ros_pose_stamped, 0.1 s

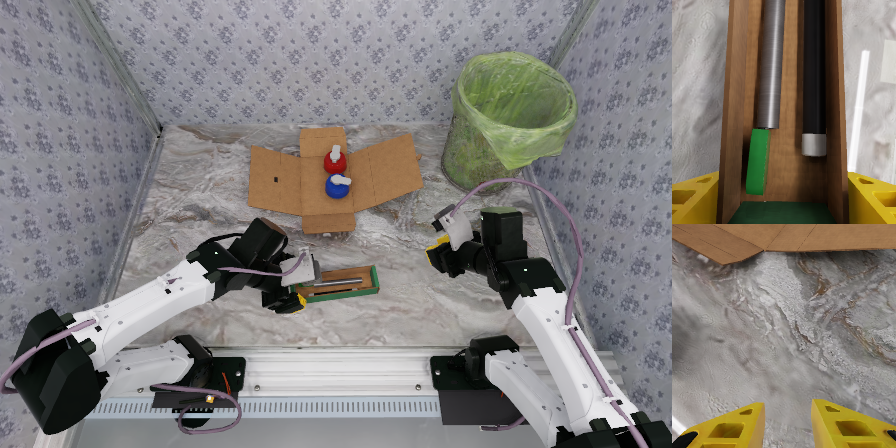R 237 -220 149, 57 40 -72, 57 -82 -1, 23. L 164 84 99, 8 -54 -84, -99 -16 0, 56. Camera -112 -1 853, 50 0 -87, 0 -100 -1
right_pose: {position: {x: 0.2373, y: -0.2196, z: 0.1491}, orientation: {x: -0.885, y: -0.273, z: -0.358, w: 0.117}}
right_gripper: {position: 0.0229}
left_pose: {position: {x: 0.1635, y: 0.0836, z: 0.0989}, orientation: {x: 0.730, y: -0.622, z: 0.214, w: 0.186}}
left_gripper: {position: 0.0559}

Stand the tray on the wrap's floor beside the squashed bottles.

right_pose: {position: {x: 0.2373, y: -0.2196, z: 0.1491}, orientation: {x: -0.885, y: -0.273, z: -0.359, w: 0.118}}
right_gripper: {position: 0.0233}
left_pose: {position: {x: 0.2102, y: 0.0773, z: 0.1176}, orientation: {x: 0.796, y: -0.527, z: 0.247, w: 0.165}}
left_gripper: {position: 0.0447}
